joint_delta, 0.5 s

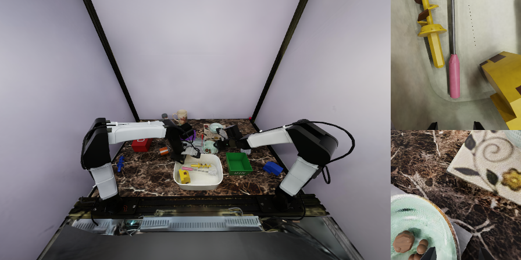R joints 36 98 48 5 -4 12, 348 -143 62, 54 46 -70, 47 -86 -21, 40. L joints -55 106 85 -62 7 47, 196 82 100, -4 -18 -98, -98 21 0, 33. Camera -170 14 643, 76 -1 -65, -1 -100 0

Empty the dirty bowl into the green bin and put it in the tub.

R501503514496505503501 L504486511489506508499
